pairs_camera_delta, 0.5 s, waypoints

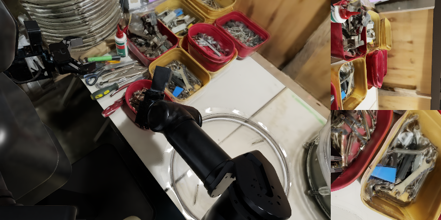R -5 -3 774, 20 1 98, 95 25 -19, 12. L -234 -190 685, 84 -34 42, 50 78 -38, 107. Camera 761, 0 -43 -90

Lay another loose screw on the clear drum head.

R: position x=+0 y=+11 z=+18 rotation rx=-0.1 ry=+0.0 rz=+0.1 grip=-1 | L: grip=-1
